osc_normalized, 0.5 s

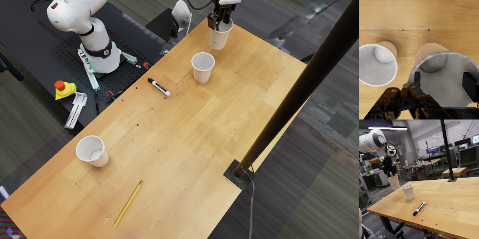R 403 327 194, 0 4 -100, -10 99 4, 57. Camera 837 -277 893, -33 29 -90, 69 73 -2

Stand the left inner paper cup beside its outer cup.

[-0.001, 0.012, -0.019, -0.003, 0.002, 0.001, -0.37]
